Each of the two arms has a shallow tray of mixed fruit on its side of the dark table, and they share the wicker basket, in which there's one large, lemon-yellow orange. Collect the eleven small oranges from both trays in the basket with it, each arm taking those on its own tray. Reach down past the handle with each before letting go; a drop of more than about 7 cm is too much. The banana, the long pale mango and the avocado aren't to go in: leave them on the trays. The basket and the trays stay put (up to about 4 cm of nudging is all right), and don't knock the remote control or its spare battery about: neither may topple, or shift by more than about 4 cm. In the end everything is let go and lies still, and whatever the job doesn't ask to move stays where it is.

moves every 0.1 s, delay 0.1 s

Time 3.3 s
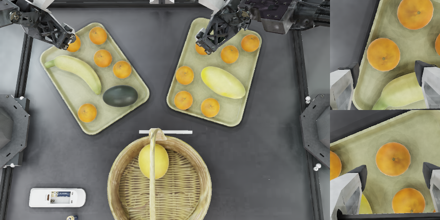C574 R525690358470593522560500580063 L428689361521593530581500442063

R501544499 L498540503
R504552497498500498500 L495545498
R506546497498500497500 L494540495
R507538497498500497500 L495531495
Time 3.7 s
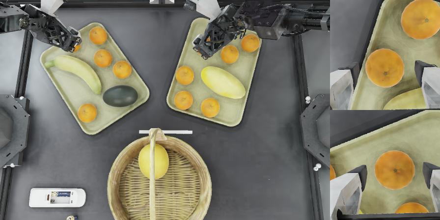C574 R524701358468592523559500581063 L430700364522593531582500442063

R507527497498501497495 L494522494498500502495
R508519497498501497495 L494515494498500502495
R507515496498500497490 L494510493498500502490
R507513496498500498490 L494508493498500502490
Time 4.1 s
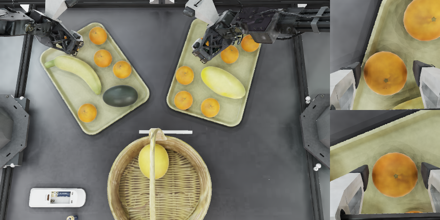C574 R524704359469592523559500580056 L430704364522592531581500442056

R507504493498500497490 L496498490498500502490
R506495492498500497490 L498488487497500502490
R502479479498498498490 L508473474498503501490
R497466466499496499490 L520462462500506500490
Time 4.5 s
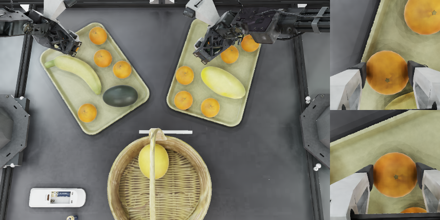C574 R525704357471593522560500580046 L429701361520593529582500443045

R490459451500493501490 L530461448501511499490
R489462441500490501495 L533466440501515500495
R490468436500487501495 L532474435500518500495
R491471435500486501495 L532477433500519501495
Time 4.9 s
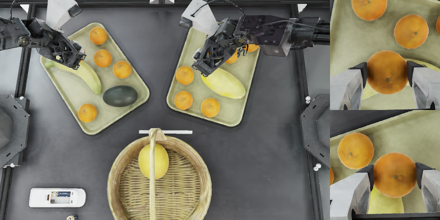C574 R521690338468593518550501586046 L441687342526593527573499431044

R492475434500485501505 L531480432500520501505
R493478433500485501500 L532481432501522500500
R494482432500484500500 L534480433502523499500
R495484431501484500500 L535481432502523498500
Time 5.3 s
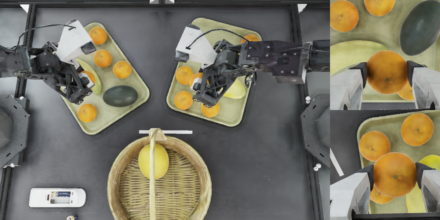C574 R517681315463592512534501594046 L451681318531593520554500416044

R495488431501484501500 L534484431501522498500
R494490431501484501500 L534487430501522498500
R494495431501485501500 L531495430501521499500
R493499431500485501500 L531500428502521499500
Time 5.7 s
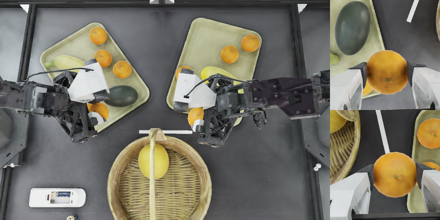C574 R515678290461592505515500599046 L462676294538592511530499405044

R491510433500486501500 L530508428502519499500
R490522434500488501500 L531514429501517498500
R487533443501490501500 L528527435501514499500
R486541451501492500500 L527535440501512499500
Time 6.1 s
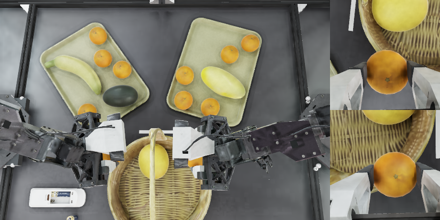C574 R513683267459591499500501600046 L472682270540591505511500401044

R485541468501496500500 L522538456501508499500
R486538480 L517537468500504499500
R487530490 L513530482
R489525495 L510524489
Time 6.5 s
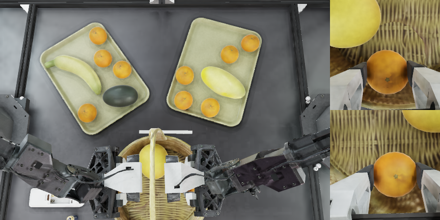C574 R509696258459591499497500600046 L477695258540592503506500400044

R493516498500499500517 L507513494501502499520
R496509499500499500517 L504505495501502499520
R497504500500500500512 L503501496500501499513
R498504501 L501500497
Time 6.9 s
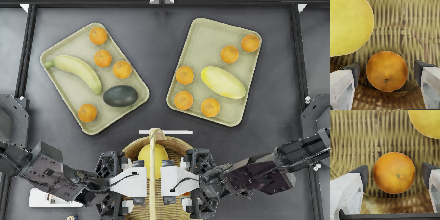C574 R507699257459591498496500600061 L479699257541591503505501400063

R498503501 L501499497
R498503502 L502499498
R498502502 L501499498
R499502501
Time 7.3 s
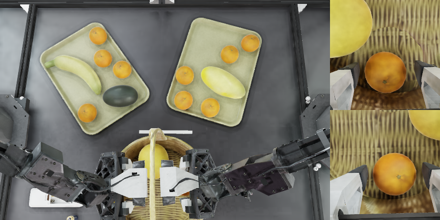C574 R507699257459591498496500600062 L479698257541591502504501400063

hold
hold
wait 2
R504485505 L497484505
R508470508 L495468509
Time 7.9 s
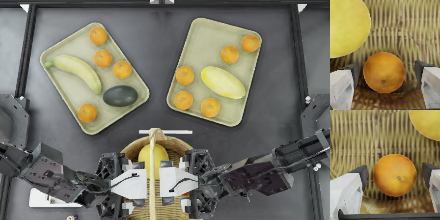C574 R507700257460591499496500600062 L479698257540591503504501400063

R520451522500503500500 L486452527500494499500
R531442534499506501500 L479445543499489499500
R541449550499509500500 L471453561499483500500
R545461559500510499500 L466465571499480502500
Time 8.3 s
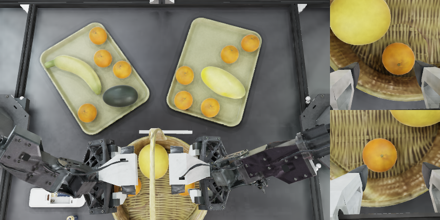C574 R515682266459591500501500600062 L473681268542591506513500401063

R545475567500512498500 L466479577500477502500
R543485571500513498500 L469488581500475503500
R539495573499513498500 L473498583499474503500
R536501575499514498500 L476504583499474503500
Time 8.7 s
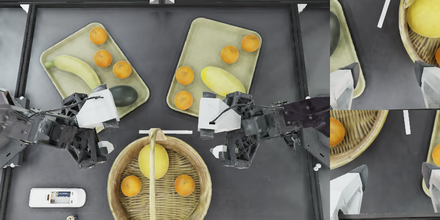C574 R528674291460591506514500599062 L465674294538591516541499409063

R534507576499515497500 L477509583499473503500
R533510575499514497500 L479511582499473503500
R532512573498514497500 L480513581499475503500
R532512573498514498500 L480515581499476503500
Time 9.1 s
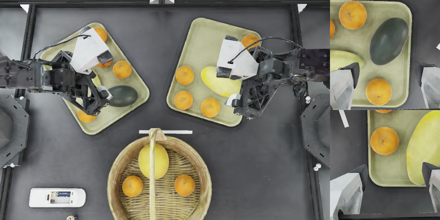C574 R539676318464592512530499595062 L458676323529592526567500426063

R532514572498512499500 L482513581499478502500
R533517571498511498500 L483512581499480501500
R535522568498510498500 L482517578499484501500
R533524566498507499500 L481521576499487500500
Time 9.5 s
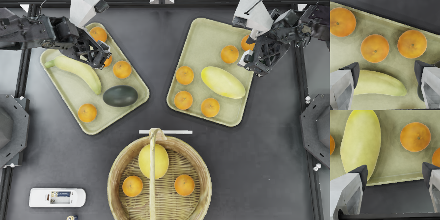C574 R551680344467593516542499591062 L453681350520593531583501444063

R528527552498504500500 L482526560499493500500
R524529539498503501500 L483529547499496500500
R512520519 L490520525
R504510506 L496509511
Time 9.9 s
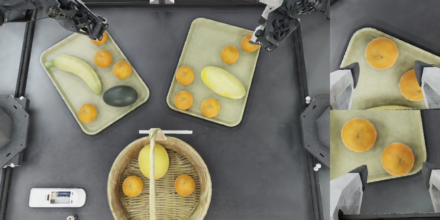C574 R560689360467593517545500589062 L447689367517593531586501450063

R499504499 L499502502
R499504497
R499504497
R499503497
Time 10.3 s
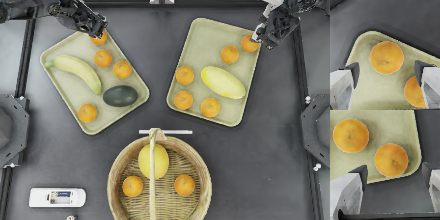C574 R560689360467593517546500589062 L447690368518593531587500450063

R500503497
R500501498
R500501498
R500501498
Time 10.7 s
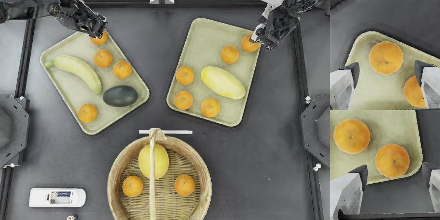C574 R560690360467593516545501589062 L447690368518593531586500450063

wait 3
R500501498
hold
hold
R500515499500495500500 L500514500
R501529500500490500500 L501528500
R502538501500492500500 L499538499
R503538503 L496543495
R503531503 L496536495
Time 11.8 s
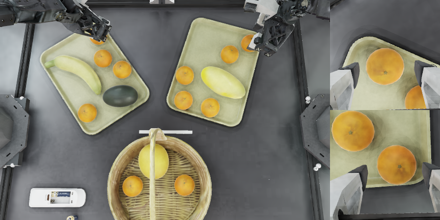C574 R559701359465593512535501594062 L449699369519593532587500450063

R503525502 L495529494
R504513503500502500495 L495518495500501501495
R503506503500502500495 L495511494499501501495
R503501502500502500490 L495506494499501501490
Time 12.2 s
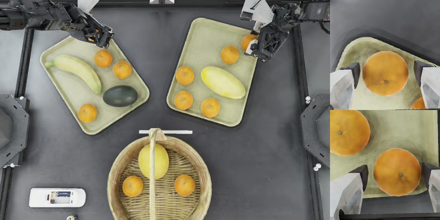C574 R559707359465593512535501594058 L449705369519592533586500449059

R503500502500501500490 L495504494499500502490
R502490498500501500490 L495494491499500502490
R500480493500501500490 L496484488499500502490
R491467478501499501490 L503468472499503500490
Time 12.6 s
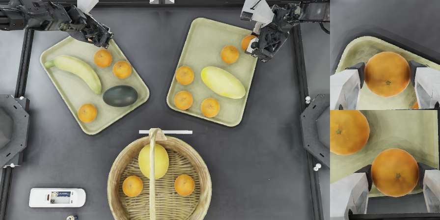C574 R560705358466593511537502593047 L447705368517593532587501450047

R482459463502497502490 L511455458500506499490
R473460446502494503495 L517455441501512498490
R470464438502492504495 L518460431501515498495
R468468435503491504495 L519468426501518497495
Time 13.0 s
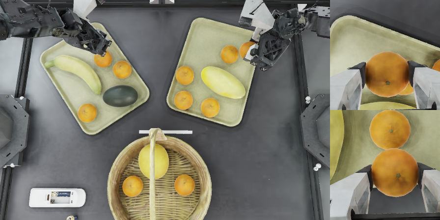C574 R552693342464593510534503594046 L452690352522593531581500441046

R467471435503491505505 L518473425501520498495
R465474434503489505500 L518478424502522498505
R464476435502489506500 L517481423502522498500
R462477436503489506500 L518485423502524497500
